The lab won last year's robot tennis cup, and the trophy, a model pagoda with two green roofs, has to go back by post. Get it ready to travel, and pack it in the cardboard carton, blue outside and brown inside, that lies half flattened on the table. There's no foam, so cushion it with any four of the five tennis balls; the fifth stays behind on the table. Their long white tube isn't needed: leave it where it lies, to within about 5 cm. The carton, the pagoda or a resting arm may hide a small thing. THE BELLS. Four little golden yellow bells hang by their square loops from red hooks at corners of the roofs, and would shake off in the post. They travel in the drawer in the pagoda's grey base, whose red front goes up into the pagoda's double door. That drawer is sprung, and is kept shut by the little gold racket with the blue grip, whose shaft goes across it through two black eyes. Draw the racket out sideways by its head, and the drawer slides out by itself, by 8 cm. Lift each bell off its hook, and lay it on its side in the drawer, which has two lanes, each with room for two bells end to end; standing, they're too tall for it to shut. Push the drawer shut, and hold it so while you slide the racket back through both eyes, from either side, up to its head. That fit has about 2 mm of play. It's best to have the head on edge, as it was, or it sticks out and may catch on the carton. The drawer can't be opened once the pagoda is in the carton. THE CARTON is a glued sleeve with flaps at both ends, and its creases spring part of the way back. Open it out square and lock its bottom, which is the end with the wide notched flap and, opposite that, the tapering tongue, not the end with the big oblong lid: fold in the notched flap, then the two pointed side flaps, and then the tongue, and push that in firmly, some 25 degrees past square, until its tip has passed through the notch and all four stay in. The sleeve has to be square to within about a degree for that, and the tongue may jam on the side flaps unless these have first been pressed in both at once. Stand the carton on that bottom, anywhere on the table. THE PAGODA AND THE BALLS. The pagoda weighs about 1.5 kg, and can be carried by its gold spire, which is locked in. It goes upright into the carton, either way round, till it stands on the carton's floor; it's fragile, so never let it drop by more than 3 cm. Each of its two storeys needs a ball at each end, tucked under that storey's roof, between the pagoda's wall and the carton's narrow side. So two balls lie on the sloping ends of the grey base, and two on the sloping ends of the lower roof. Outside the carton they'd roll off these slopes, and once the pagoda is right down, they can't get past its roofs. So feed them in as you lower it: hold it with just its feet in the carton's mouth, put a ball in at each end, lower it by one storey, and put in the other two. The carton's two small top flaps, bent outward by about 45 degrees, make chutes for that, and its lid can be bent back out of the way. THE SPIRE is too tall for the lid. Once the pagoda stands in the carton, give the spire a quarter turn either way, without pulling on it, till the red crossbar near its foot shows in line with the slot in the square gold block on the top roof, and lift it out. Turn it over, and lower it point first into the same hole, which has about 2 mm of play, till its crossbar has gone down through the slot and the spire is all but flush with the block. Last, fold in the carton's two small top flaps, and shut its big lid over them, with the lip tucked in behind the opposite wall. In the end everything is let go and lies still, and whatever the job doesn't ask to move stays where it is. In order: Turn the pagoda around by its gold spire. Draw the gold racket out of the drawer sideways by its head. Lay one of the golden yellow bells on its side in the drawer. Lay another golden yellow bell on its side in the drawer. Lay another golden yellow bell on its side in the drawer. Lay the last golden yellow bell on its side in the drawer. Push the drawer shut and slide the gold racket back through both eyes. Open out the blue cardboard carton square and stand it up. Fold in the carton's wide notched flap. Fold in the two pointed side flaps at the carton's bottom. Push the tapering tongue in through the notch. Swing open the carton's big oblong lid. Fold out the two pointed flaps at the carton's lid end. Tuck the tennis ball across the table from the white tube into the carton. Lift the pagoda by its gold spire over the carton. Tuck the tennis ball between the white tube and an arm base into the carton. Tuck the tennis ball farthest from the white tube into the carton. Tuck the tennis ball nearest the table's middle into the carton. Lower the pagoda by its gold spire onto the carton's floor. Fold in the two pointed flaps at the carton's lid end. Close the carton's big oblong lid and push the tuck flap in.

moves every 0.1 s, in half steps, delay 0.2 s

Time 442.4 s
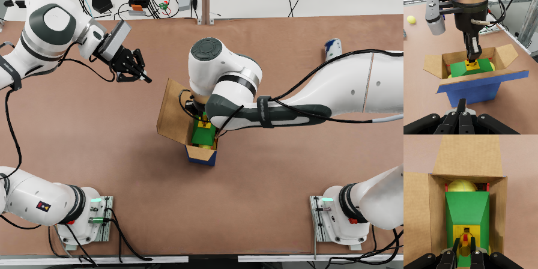C570 R501701337500600499599500485019e609603292 L457673359569567472462500408000e372594268

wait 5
R498504502
R500512500
R500518500
R500522500
R500518500
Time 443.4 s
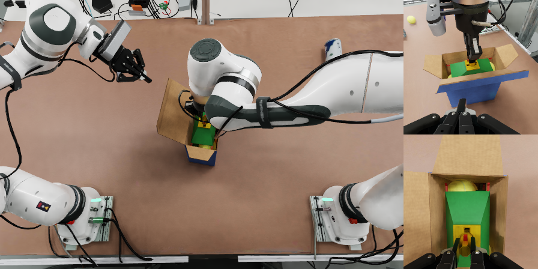C570 R500701337500600499599500485019e609603292 L457673359569567472462500408000e372594268

R500520500
R500520500
R500518500
R500514500
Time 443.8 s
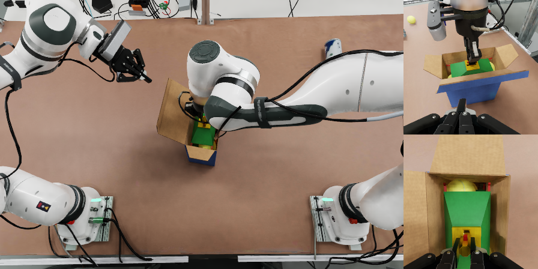C570 R500704337500600498599499485019e608604293 L457673359569567472462500407000e372594268

R500510500
R500506500
R500506500
R500504500
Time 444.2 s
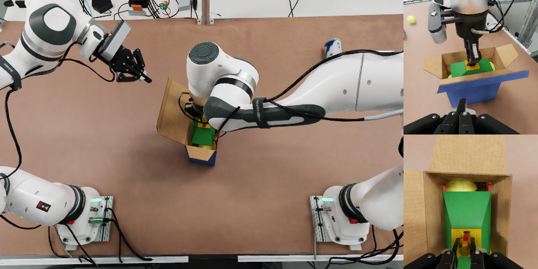C570 R500705337501600498599499485019e607604294 L457673359569567472462500408000e372594268

hold
hold
hold
R500496500
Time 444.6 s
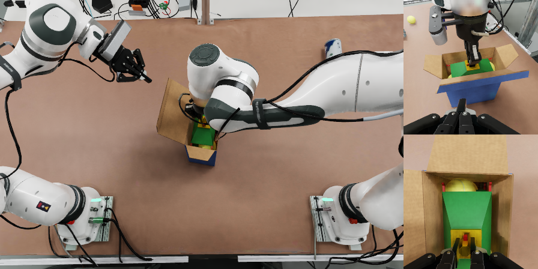C570 R500706337500600498599500485019e607604294 L457673359569567472462500407000e372594268

hold
hold
hold
hold
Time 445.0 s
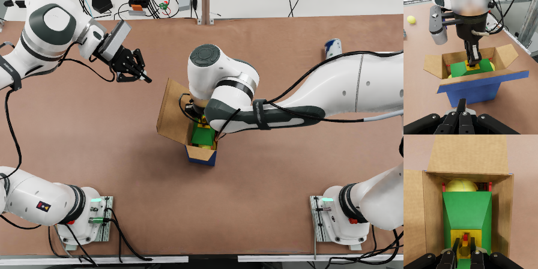C570 R500706337500600499599500485019e608604294 L457673359569567472462500407000e372594268

hold
R500496500500500498514
R500496500500500498513
R500496500500500498513
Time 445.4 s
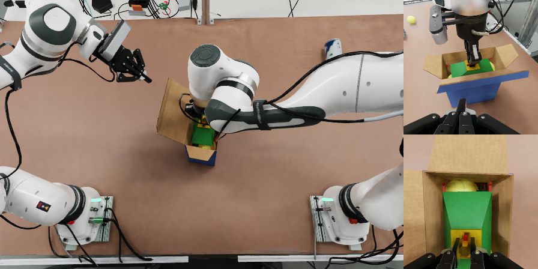C570 R500706337500600499599500485019e608604294 L457673359569567472462500407000e372594268

R502498500500500498507
R506502498
R508504498
R508506498
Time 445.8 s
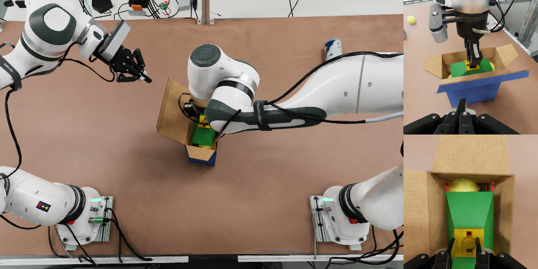C570 R499705337499600500599501485031e608604293 L457673359569567472462500408000e372594268

R506506498
R504504498
R502504498
hold
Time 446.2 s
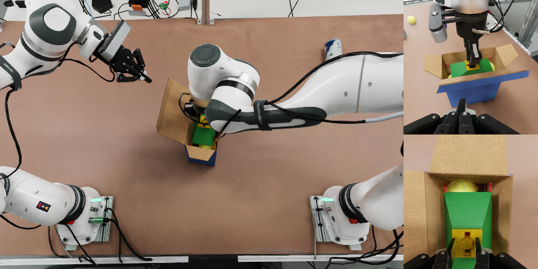C570 R500705337500600500599500485031e608604293 L457673359569567472462500408000e372594268

hold
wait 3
R496472500
R496442500
R496434500
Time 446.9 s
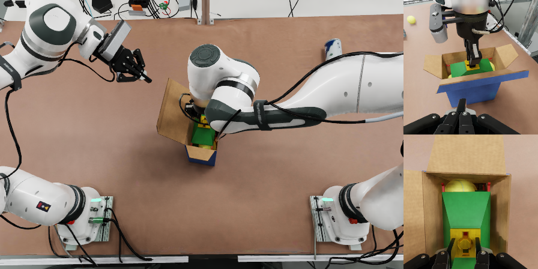C570 R501705337501600499599499485031e608604293 L457673359569567472462500408000e372594268

R498416500
R500406498
R502420496
R498434518488500504495
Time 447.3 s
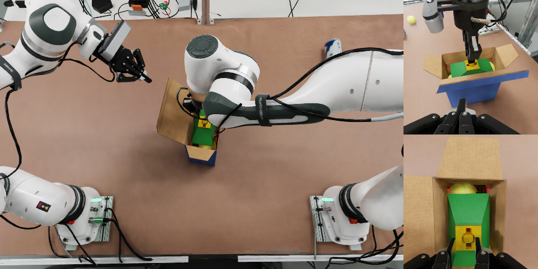C570 R500697338501600500599499485031e608603293 L457673359569567472462500408000e372594268

R494450542480502504495
R490466546476500506495
R486482564470500508493 L514488484496500510500
R482494572466500510493 L526478468494502520500
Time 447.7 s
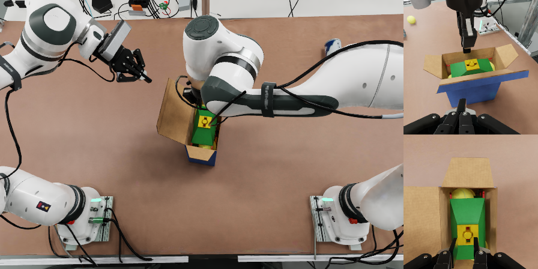C570 R501687342503600500598497483026e608603293 L457673359569567472462500408000e372594268

R480498574464500510493 L534472458492504528500
R484500578464500512493 L534472450494506536500
R486500580464498512494 L530476448496504542500
R488500576466498514494 L524482452498504540500
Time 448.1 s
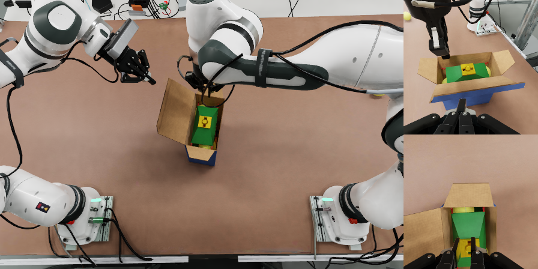C570 R502686354502599489598496481019e605609302 L462670354565569468462493408000e373594268

R494502576466498514493 L522488452502504542500
R500504576468498516493 L520494454504504542500
R502504570468496518494 L520498456506502542500
R508506570470496518492 L522504456508502542500
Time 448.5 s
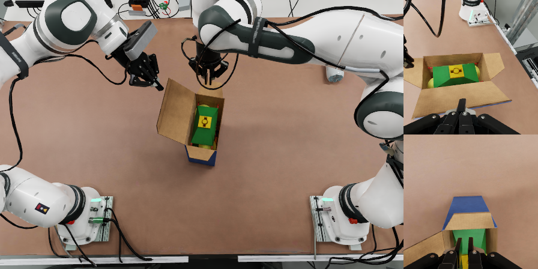C570 R504688367501597477598494480010e601618313 L468666346551578464463483409000e375594267

R514510570470496520493 L522510458510502542500
R514510566472496520493 L522512462510502540500
R502502544478496520500 L528520456514500544500
R490494522484496518500 L534526450520500546500
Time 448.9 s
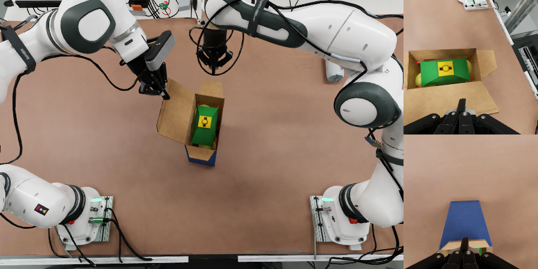C570 R510692379500594466598493480000e598629322 L473666337536587466467478408000e376595266

R480486504490496516500 L526524466516500536500
R478478492492496514500 L530528464522500534500
R478476488494496514500 L530534466526498536500
R480478488494496514500 L526530478524498530500
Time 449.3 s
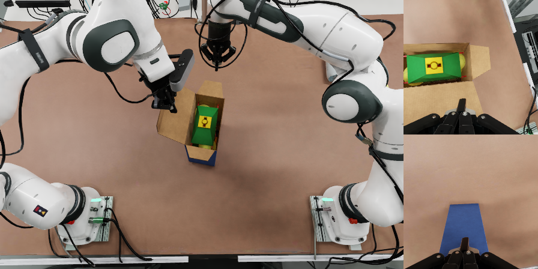C570 R512695385497592461598494480000e596637328 L478668328520594471472477407000e378595265

R486484494494496510500 L534536470530498526500
R494490498496498506500 L538540468536498524500
R498496500e504502504 L530536476534498520500
L530542466538500518500
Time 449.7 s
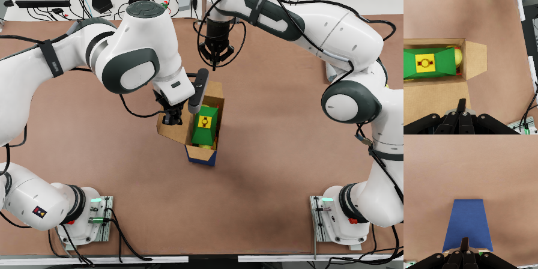C570 R509692383494591459598498482000e596637327 L482672320506598481477483404000e380595264

R500506500 L528550462542498516500
R502506502 L522546470538500512500
R502502502 L520550462540500506500
L518552458546500502500
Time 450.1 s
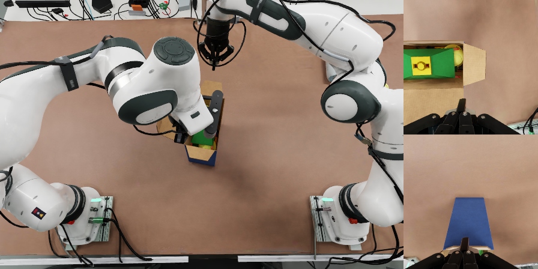C570 R509692383493590458598499482000e596638328 L487677312498600496481496402000e382595262

L512544470542500502500
L506542460544502496500
L502538456548502490500
L496528470544504490500
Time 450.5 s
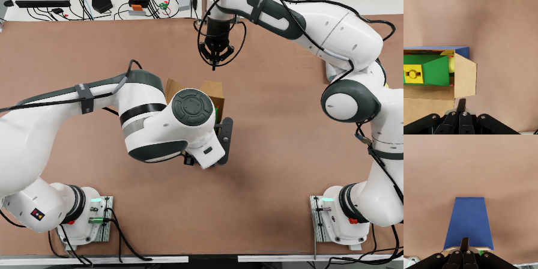C570 R509692383492590457598500482000e596638328 L492684303496599511482510402000e382595259

L490528462546504486500
L488526458550506480500
L488518476542504482500
R502524498 L482532496534504488500
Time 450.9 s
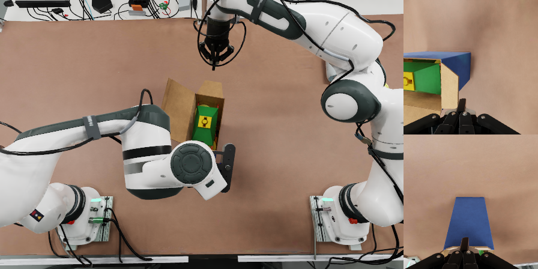C570 R509692383492590457598500482000e596638328 L495689293501597526484526405000e380596253

R502546496 L482544524524504494500
R500568492 L488560538518504498500
R504582488 L492572540514504500500
R506558472 L500552548512504500500
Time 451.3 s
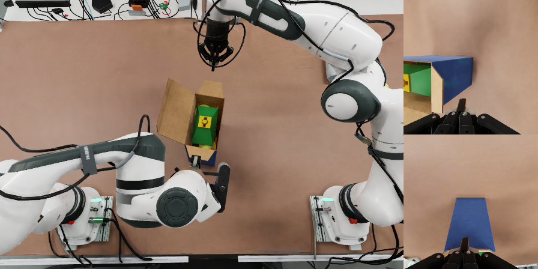C570 R508694383492590458598500482000e597638328 L494694288507593536485537408000e376597247

R508528458 L508532552510504500500
R508498446 L514512558508506500500
R510480440 L516500560506506500500
R510470440 L518488558506506502500
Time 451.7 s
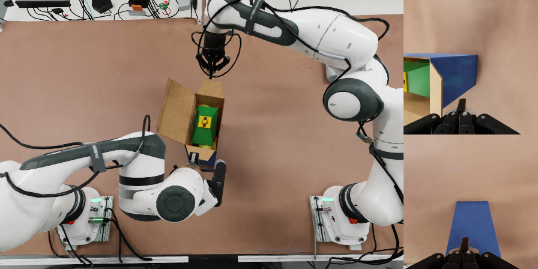C570 R506704381492590457598500481000e598636328 L493700294507592539486540409000e378597247

R510466440 L518478558506508502500
R508468440 L520472560504510502500
R506470440 L520470562504510504500
R504476438 L518474566504510506500
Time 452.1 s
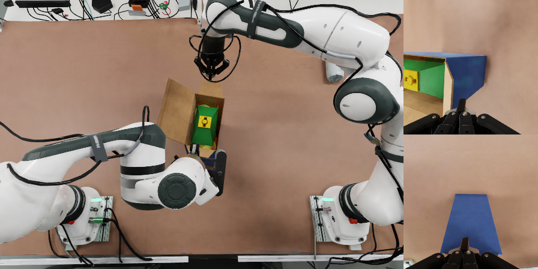C570 R506699374494591459599499484000e600629324 L494698300507591540489541409000e379597249

R502480436 L518480566504510506500
R502492434 L516492568504510506500
R504500438 L516500564504510508500
R506506450 L514506552504510508500
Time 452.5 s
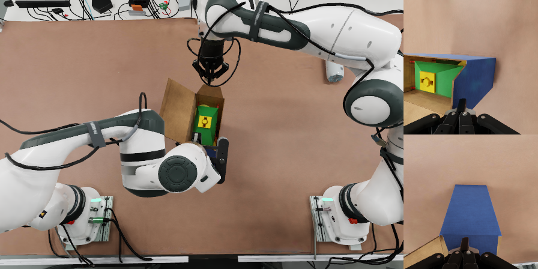C570 R504695366494591459599499484000e602624320 L495694308509591540489541410000e380597251

R510512458498506502500 L514512544504510506500
R510514464498506502500 L514516540504512506500
R510516466498506502500 L514518536504512504500
R512514472498506500500 L514514532504510504500
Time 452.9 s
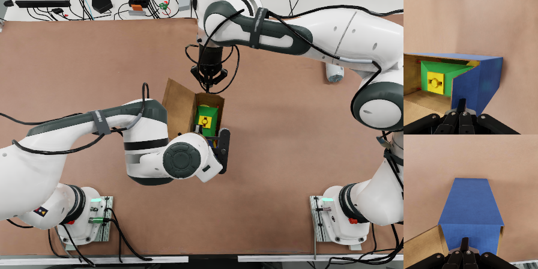C570 R503695361494591459599500485000e603620318 L496695313507591540489541409000e383596254

R510514474498506500500 L514514530504510504500
R510514474496506500500 L514514530504510504500
R508514474496506500500 L514516530504510502500
R508514472498506502500 L514518530504510502500
